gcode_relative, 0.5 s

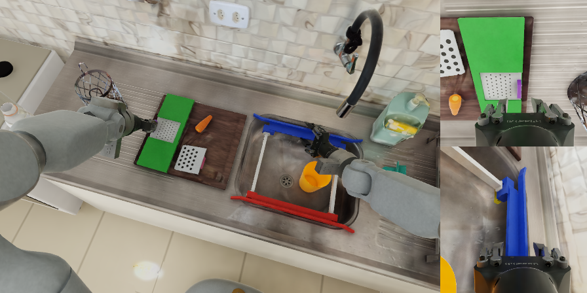R 708 -54 119, 69 49 -53, 61 0 79, 55. L 554 446 196, 50 -1 -87, 1 100 0, 43. Camera 173 102 1025, 40 11 -91, 27 -96 0

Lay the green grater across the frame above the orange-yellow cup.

T1 G91 G1 X-0.3 Y-0.2 Z-0.3 A-0.2 B-0.3 C0.1 S56.2
T2 G91 G1 X2.9 Y0.3 Z-6.6 A0.0 B0.0 C0.0 S30.8
